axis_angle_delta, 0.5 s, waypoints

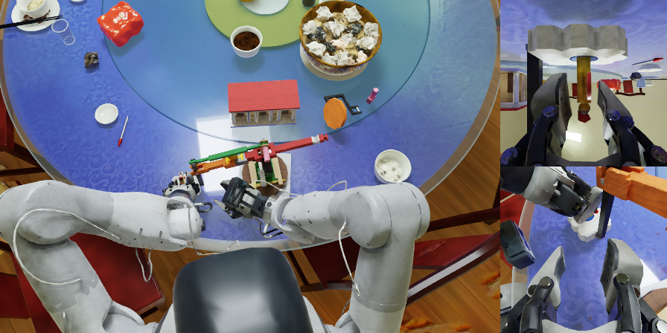R 369 72 116, 36 88 -31, 93 -38 0, 40. L 419 183 81, 69 12 -72, -19 98 -2, 28. Camera 58 -22 1139, 36 1 -93, 1 -100 -1

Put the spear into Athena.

right position: 0.0 0.0 0.0; rotation: -0.75 -0.63 0.20 0.1; gripper: 4.0
left position: -2.7 -0.4 3.0; rotation: -0.22 -0.08 0.97 0.2; gripper: 2.9
